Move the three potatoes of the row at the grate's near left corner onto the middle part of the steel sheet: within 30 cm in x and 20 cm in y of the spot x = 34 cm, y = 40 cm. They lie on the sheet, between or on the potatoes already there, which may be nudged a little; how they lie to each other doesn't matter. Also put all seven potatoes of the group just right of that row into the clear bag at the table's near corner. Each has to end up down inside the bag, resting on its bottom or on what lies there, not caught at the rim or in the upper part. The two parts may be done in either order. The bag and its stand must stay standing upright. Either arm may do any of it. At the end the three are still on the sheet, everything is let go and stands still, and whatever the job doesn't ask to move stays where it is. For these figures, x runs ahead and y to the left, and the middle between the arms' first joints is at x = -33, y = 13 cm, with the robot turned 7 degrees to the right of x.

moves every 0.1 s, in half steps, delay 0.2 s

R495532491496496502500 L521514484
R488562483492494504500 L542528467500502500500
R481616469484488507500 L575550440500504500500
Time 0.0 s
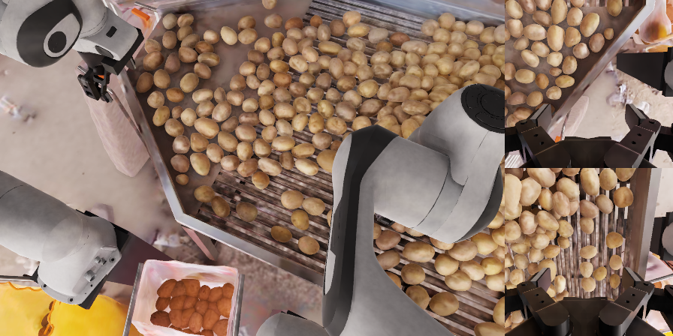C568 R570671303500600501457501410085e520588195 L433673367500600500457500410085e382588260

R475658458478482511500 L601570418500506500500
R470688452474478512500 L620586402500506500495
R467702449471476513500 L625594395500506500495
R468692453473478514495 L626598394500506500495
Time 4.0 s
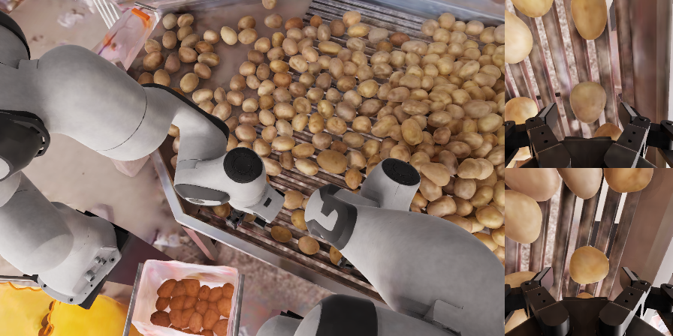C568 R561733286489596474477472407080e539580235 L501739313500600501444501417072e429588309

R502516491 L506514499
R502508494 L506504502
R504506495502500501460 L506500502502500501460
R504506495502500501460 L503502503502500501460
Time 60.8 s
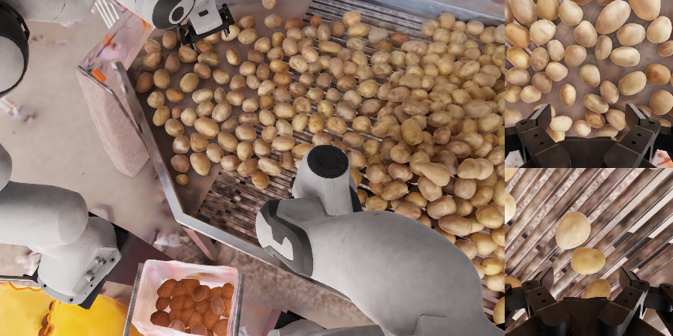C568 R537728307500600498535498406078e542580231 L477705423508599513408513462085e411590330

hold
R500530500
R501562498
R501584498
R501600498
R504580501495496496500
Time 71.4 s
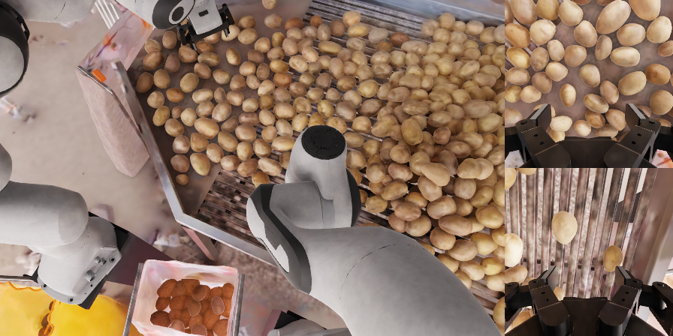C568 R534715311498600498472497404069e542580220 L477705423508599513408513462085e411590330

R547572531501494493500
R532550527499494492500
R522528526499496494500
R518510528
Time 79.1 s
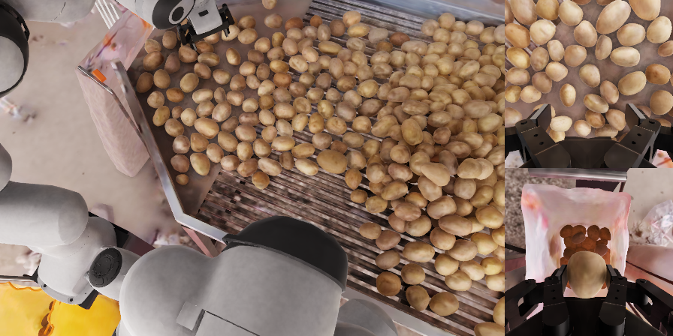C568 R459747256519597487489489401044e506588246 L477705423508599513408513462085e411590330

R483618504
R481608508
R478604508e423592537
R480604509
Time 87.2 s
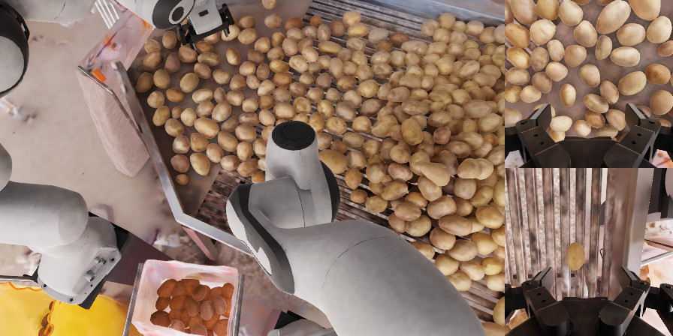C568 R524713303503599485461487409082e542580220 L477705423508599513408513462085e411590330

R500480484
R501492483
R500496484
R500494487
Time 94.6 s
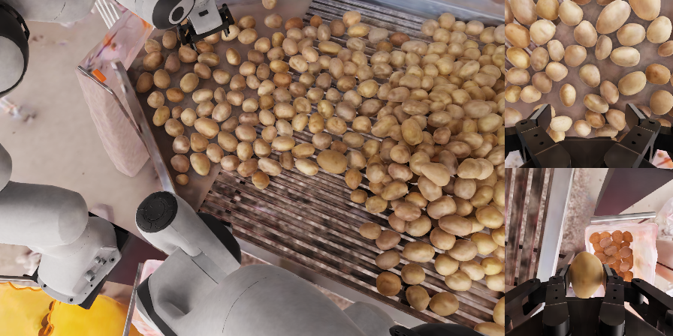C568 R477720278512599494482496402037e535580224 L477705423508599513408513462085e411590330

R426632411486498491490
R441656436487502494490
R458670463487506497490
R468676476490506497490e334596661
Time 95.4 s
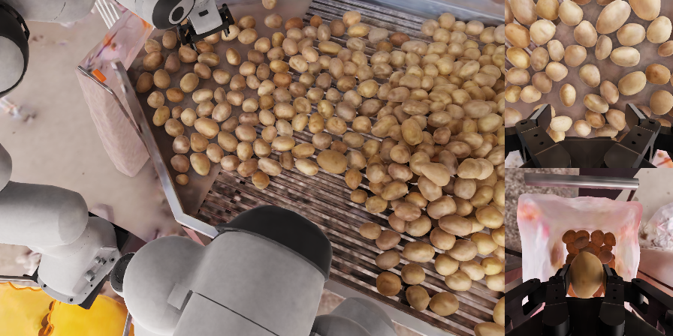C568 R465754257519597488489490401037e502591250 L477705423508599513408513462085e411590330

R474638494
R475636492
R476642491
R479648491
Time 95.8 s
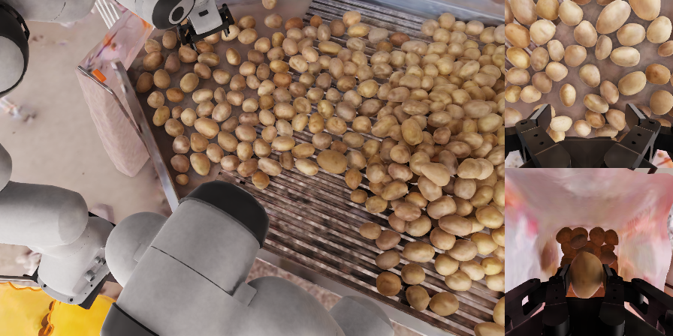C568 R465771256519597486488488402037e487605260 L477705423508599513408513462085e411590330

R481654492
R482660490
R484662492
R485662490
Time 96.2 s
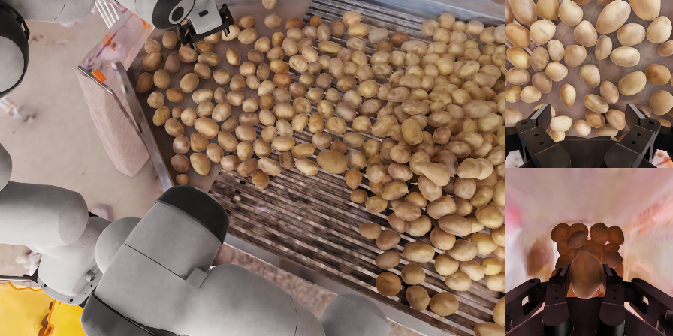C568 R464788255520597485488487402037e475621263 L477705423508599513408513462085e411590330

R484648492
R484634492
R484596494
R484564497503506503490
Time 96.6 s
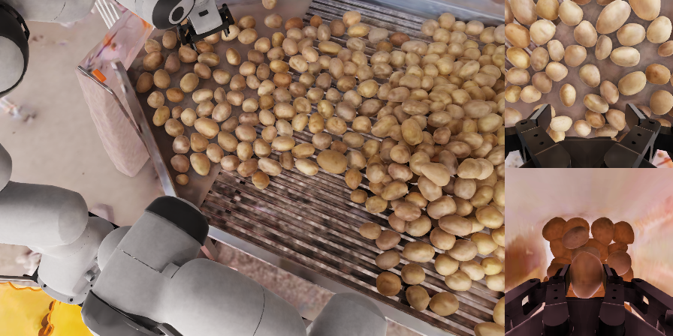C568 R464807253520597485488487402037e467639265 L477705423508599513408513462085e411590330

R486540501503506503490
R486524501503506503490
R489520501503504500518
R490518500503504500518
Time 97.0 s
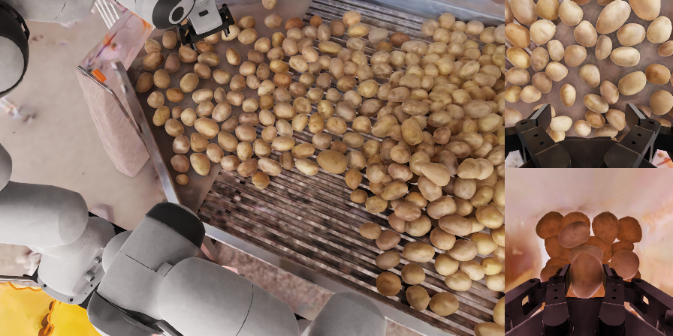C568 R463814253520597484488487402037e465647265 L477705423508599513408513462085e411590330

R494518498503504500518
R497516497501502498511
R500512497
R500506500
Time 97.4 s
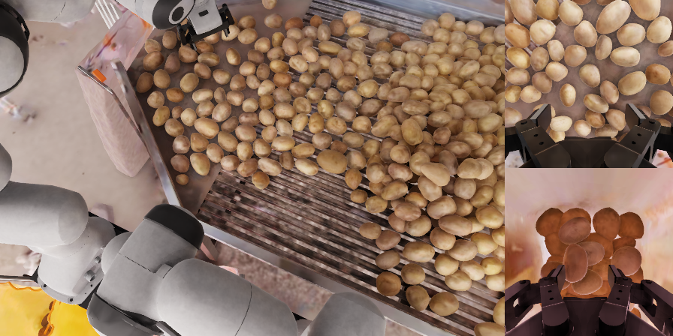C568 R462816253519597485486488402054e465649265 L477705423508599513408513462085e411590330

hold
hold
R500496503
R500496500
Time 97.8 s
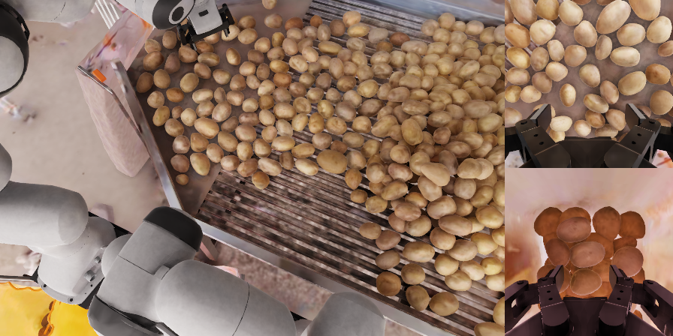C568 R462817253520597485486488402055e464650264 L477705423508599513408513462085e411590330

R501496498
R501496498
R501496498
R501496498
R501496498
R501496498
R501496498
R501496498
R501496498
R501496498
R501496498
R501496498
R501496498
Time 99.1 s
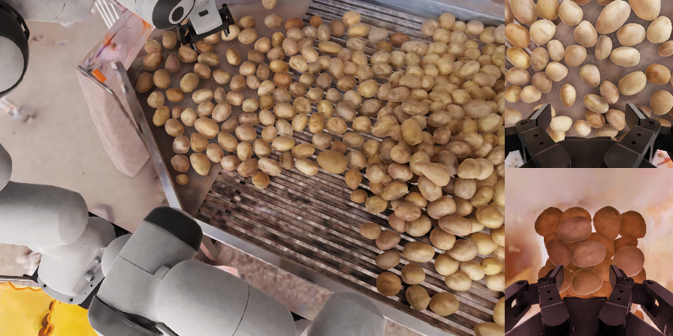C568 R462817253520597485486488402055e464650264 L477705423508599513408513462085e411590330

hold
hold
R502470501
R502440504
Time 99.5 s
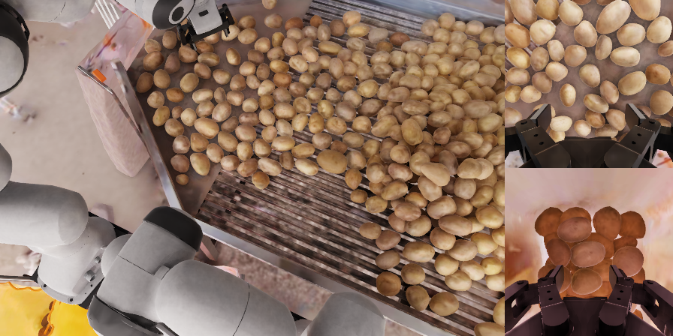C568 R462817253520597485486488402055e464649264 L477705423508599513408513462085e411590330

R501402508500502500495
R501372511500502500495
R505354512498502499494
R508344512
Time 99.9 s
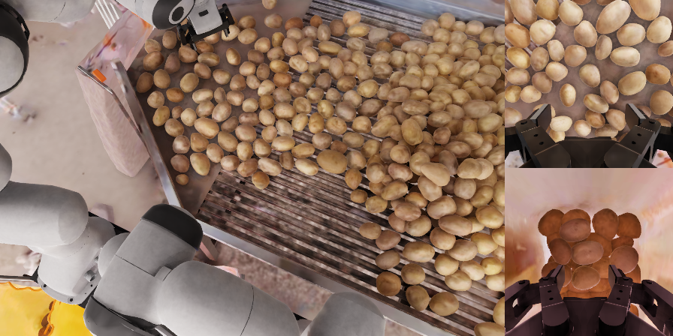C568 R461810253519597486486488402052e466643264 L477705423508599513408513462085e411590330

R511342512
R512342510
R514344509
R512346507
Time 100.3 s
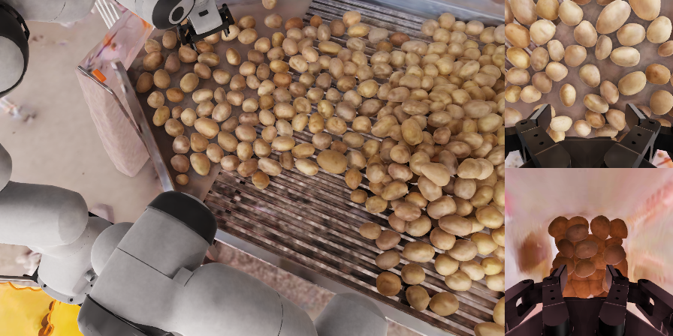C568 R461790255519597486486488402047e474623263 L477705423508599513408513462085e411590330

R512344507
R512342510
R511332515502500501516
R512322517502500501516
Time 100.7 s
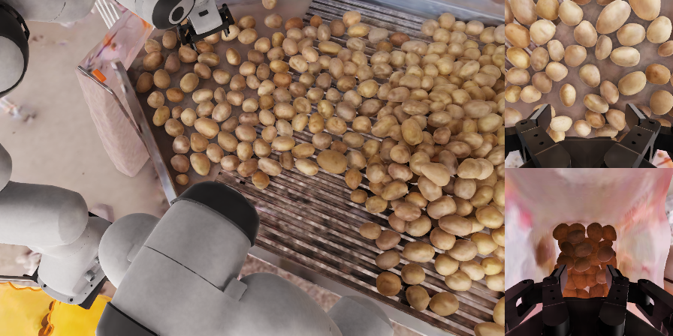C568 R461768255520597484485487402047e489603259 L477705423508599513408513462085e411590330

R513326521504500501526
R515334523504498501518
R515358520507498501518
R513380519506500502510
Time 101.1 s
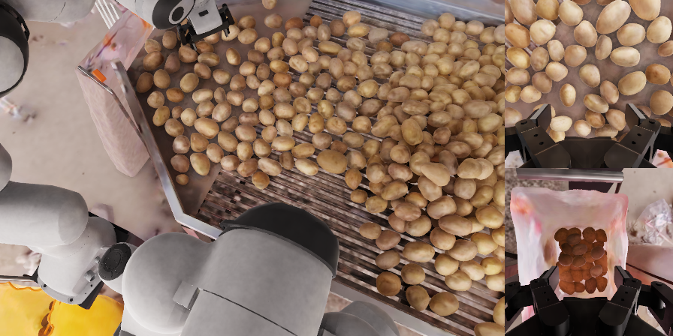C568 R461745256520597482485485402071e508587246 L477705423508599513408513462085e411590330

R511424515504500501508
R508460512
R506486508
R503500505
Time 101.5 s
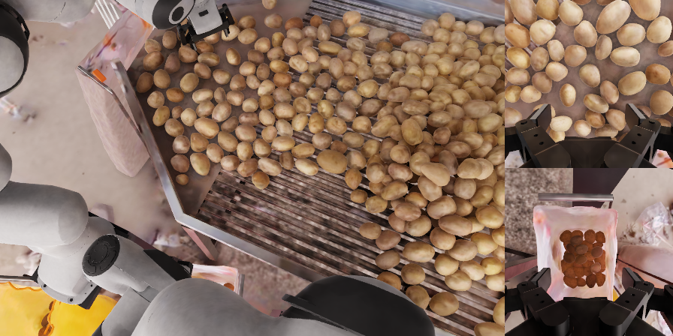C568 R462728257519597485486487402085e522581230 L477705423508599513408513462085e411590330

R501502506
R498502506
R495500506
R495500506
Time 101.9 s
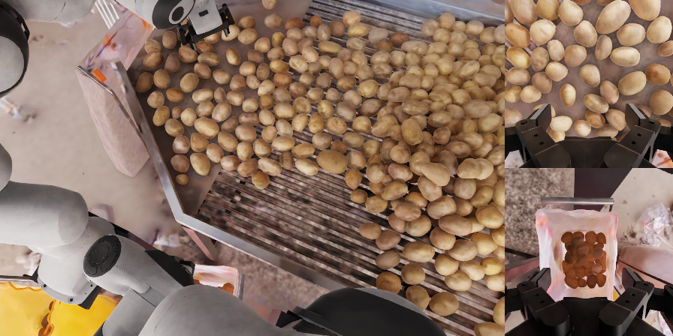C568 R463727258519597485486488402085e524581228 L477705423508599513408513462085e411590330

R495500503
R495500503
R493500502
R493500502
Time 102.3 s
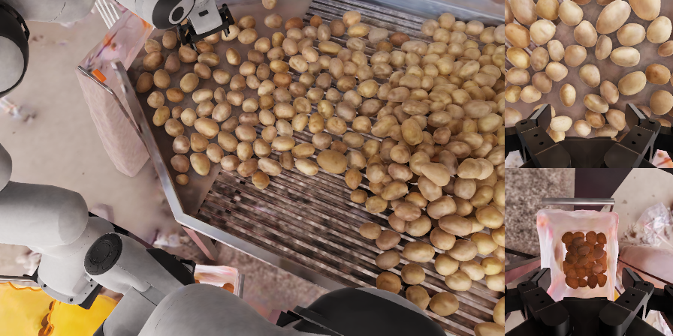C568 R463727258519597485485488402085e524581228 L477705423508599513408513462085e411590330

R494502501
hold
hold
hold
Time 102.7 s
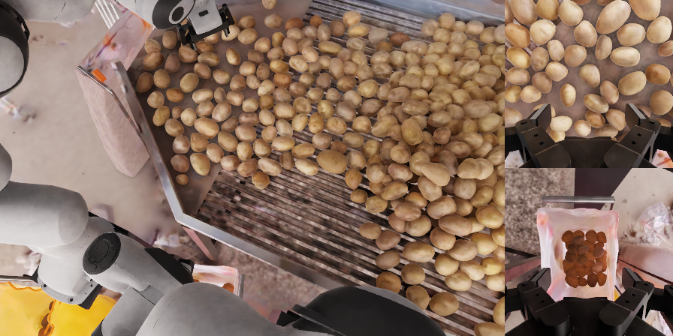C568 R462726258519597485486488402085e523581229 L477705423508599513408513462085e411590330

hold
hold
hold
hold
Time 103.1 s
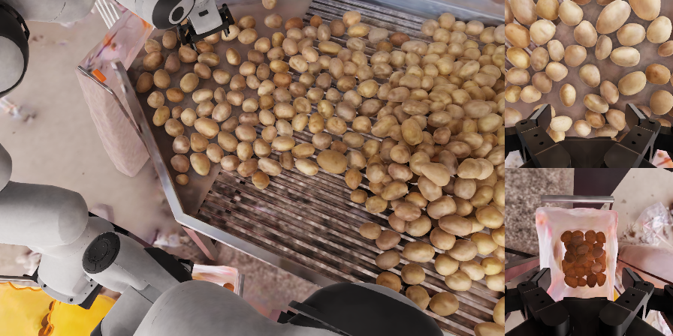C568 R462727258519597484486487402085e523581229 L477705423508599513408513462085e411590330

hold
hold
hold
hold
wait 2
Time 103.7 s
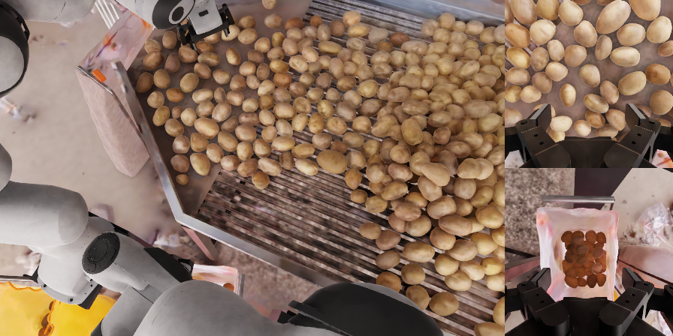C568 R462727258519597485486487402085e523581229 L477705423508599513408513462085e411590330

hold
hold
hold
hold
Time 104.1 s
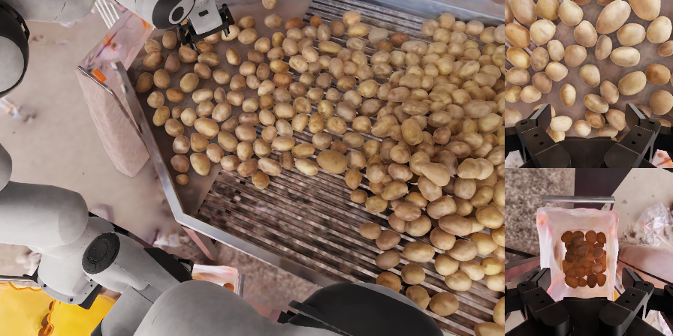C568 R462727258519597485486487402085e523581229 L477705423508599513408513462085e411590330

hold
hold
hold
hold
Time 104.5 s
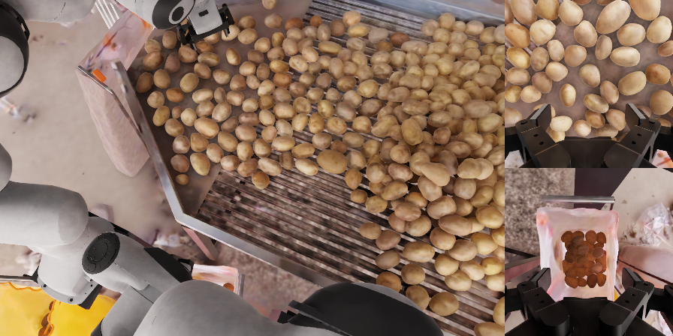C568 R462727258519597485486487402085e523581229 L477705423508599513408513462085e411590330

done
